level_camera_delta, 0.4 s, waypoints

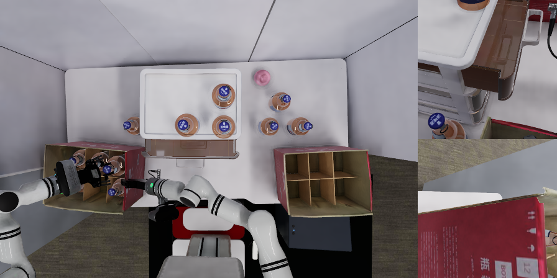R -320 1145 -179, -76 64 0, -64 -76 4, 22. L -370 1081 -127, 55 82 16, 29 -1 -96, 27. Camera 1400, -3 100 -2, 100 3 0

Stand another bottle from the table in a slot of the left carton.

R500500500500500500478 L501554498499500500473
